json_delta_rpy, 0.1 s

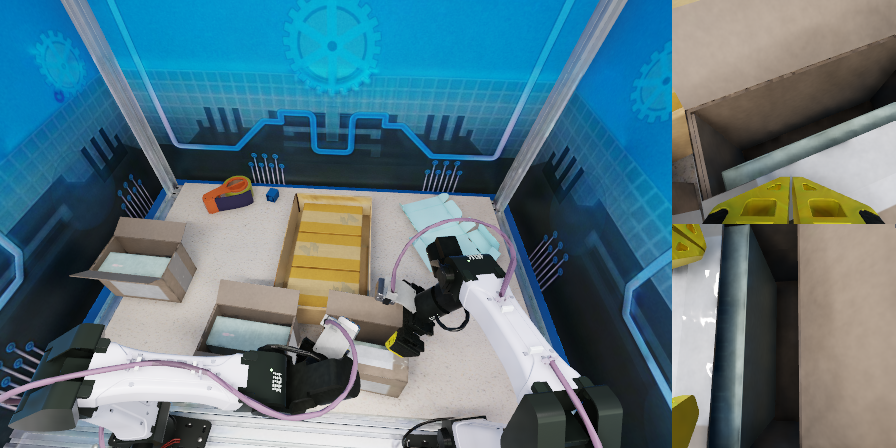R 210 -173 153, -5 59 -81, 98 -12 -15, 93. L 155 -60 144, 67 -35 -66, -49 -87 -3, 1. Camera -83 -67 818, 65 4 -76, 6 -100 0

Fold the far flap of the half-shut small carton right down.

{"right": {"position": {"x": -6.6, "y": 0.7, "z": 8.0}, "rotation": {"roll": 0.1, "pitch": 0.2, "yaw": 0.0}}, "left": {"position": {"x": -0.9, "y": 1.8, "z": -4.2}, "rotation": {"roll": 0.6, "pitch": 0.2, "yaw": -0.1}}}
